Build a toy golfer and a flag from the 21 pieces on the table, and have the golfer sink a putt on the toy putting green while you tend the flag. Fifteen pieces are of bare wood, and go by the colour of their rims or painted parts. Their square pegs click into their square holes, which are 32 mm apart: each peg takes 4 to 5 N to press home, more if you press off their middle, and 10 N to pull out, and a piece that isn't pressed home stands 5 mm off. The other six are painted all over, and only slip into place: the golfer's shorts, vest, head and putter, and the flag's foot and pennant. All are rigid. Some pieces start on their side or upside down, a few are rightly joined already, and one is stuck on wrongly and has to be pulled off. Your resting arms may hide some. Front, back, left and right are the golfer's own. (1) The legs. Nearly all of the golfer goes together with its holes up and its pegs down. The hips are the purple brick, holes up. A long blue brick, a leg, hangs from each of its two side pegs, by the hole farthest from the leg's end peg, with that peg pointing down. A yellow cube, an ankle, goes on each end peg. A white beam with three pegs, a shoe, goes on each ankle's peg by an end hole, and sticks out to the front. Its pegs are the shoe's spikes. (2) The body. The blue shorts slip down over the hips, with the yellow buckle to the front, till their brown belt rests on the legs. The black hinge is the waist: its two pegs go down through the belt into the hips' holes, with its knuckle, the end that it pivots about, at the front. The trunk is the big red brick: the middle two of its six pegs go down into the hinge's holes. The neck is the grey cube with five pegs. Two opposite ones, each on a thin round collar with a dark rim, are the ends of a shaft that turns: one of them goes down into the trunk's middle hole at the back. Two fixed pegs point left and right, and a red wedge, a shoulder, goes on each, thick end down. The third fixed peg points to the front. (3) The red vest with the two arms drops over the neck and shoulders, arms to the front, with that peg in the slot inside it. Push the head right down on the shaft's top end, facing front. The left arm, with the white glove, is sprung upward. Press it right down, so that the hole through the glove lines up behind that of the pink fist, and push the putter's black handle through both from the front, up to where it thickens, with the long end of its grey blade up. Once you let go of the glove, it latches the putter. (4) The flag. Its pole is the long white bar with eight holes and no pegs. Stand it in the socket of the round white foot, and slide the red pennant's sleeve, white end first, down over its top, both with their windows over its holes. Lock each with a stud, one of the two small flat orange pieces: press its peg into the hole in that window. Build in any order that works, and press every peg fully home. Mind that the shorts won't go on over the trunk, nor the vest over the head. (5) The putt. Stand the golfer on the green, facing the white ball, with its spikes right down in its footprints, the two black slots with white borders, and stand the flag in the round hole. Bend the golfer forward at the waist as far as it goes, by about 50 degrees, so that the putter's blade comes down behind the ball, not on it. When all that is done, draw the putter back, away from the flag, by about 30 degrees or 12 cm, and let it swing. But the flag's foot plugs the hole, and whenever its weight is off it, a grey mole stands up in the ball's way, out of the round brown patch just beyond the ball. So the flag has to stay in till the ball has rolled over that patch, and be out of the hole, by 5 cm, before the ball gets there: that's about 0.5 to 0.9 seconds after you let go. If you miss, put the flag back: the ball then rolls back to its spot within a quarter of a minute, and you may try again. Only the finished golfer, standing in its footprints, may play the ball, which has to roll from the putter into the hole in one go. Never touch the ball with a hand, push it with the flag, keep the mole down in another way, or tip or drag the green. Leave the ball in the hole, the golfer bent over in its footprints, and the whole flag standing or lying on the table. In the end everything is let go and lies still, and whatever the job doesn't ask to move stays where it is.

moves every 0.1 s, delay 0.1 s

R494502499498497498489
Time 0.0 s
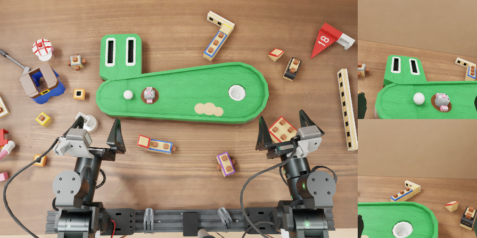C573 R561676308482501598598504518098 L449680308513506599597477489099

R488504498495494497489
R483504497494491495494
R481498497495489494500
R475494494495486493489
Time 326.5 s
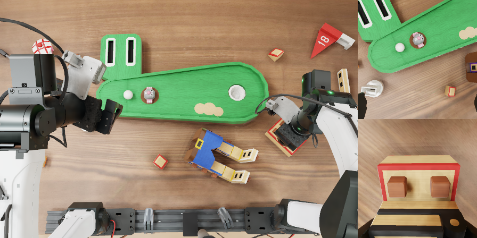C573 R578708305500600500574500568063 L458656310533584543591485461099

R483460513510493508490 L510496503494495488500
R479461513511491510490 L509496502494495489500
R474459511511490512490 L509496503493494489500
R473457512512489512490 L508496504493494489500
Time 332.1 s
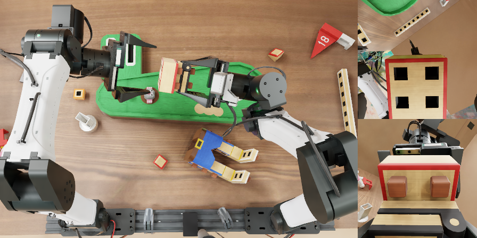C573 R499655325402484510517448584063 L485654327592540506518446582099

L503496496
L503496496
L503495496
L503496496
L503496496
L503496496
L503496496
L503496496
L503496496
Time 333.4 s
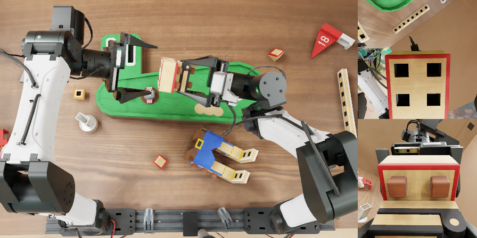C573 R499655325402484510517448584063 L486653326592538505517446583099

hold
L505503499500500501500
L510506500500500502500
L514507499498500502500
L514509499496499503500
L508508499496498503500
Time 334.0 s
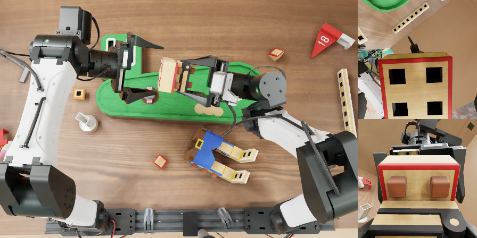C573 R499655325402484510517448584063 L491655326593537505518444581099

L507508500496498503500
L506507501497498503500
L507507501497498502500
L506508501497498502500
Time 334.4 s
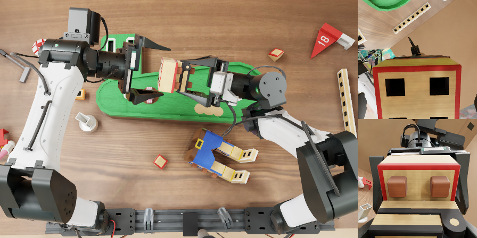C573 R499655325402484510517448584063 L493656326592538505518445582099

L506507501497498502500
L506507501498498503500
L504504500498499502500
L501502500
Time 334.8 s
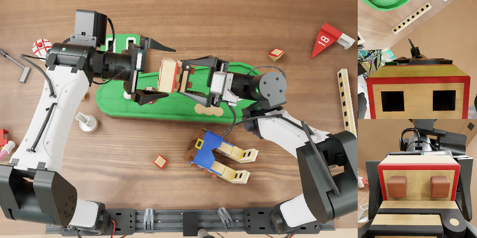C573 R499655325402484510517448584063 L496657326592538504518446582099

L499502501
L499502501
L499502501
L499502501
L499502501
L499502501
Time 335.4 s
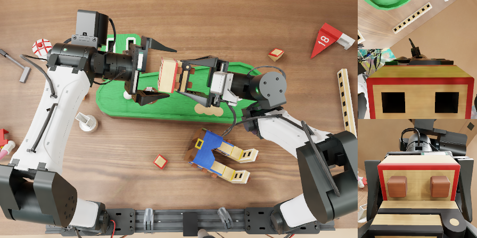C573 R499655325402484510517448584063 L496657326592538504518447583099

hold
hold
hold
hold
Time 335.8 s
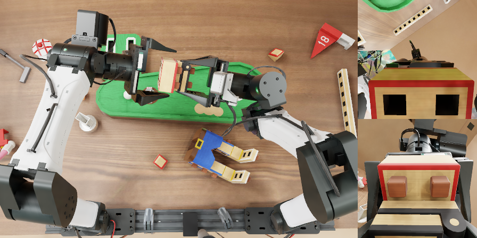C573 R499655325402484510517448584063 L496658326592539505518447583099

hold
hold
L500499500500500499460
L500499500500500499460
L500499500500500499474
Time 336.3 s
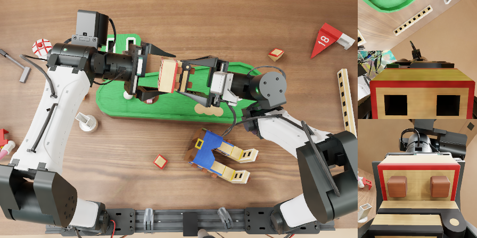C573 R499655325402484510517448584063 L496658326592539505518448583064

L500499500500500499488
L500499500500500499488
L500499500500500499488
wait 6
R500500501500500500525
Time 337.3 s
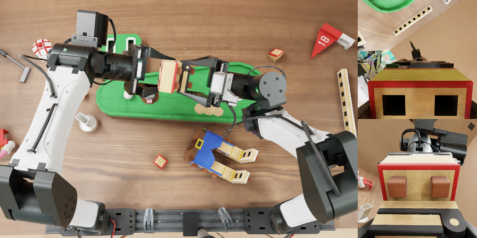C573 R499655325402484510517448584063 L496658326592539505518448583064

R500500501500500500525
R500501501499500500516
R501503500
R500503500
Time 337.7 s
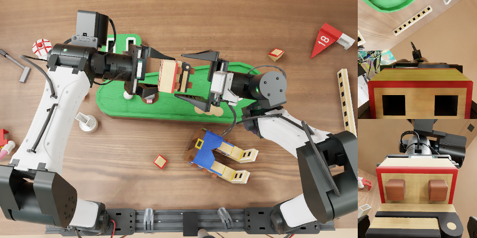C573 R499654325402483509517448583087 L496658326592539505518448584064

R500503500
R515507499498501499500
R529512497497502499500
R528515495495501498500
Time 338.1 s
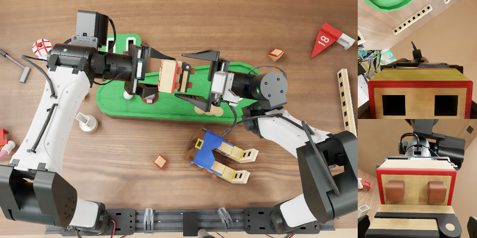C573 R500653325402482510518446582087 L496658326592539505518448584064

R525516491493500495500
R522511486495499494500
R520508485496500493491
R515508484496500492491
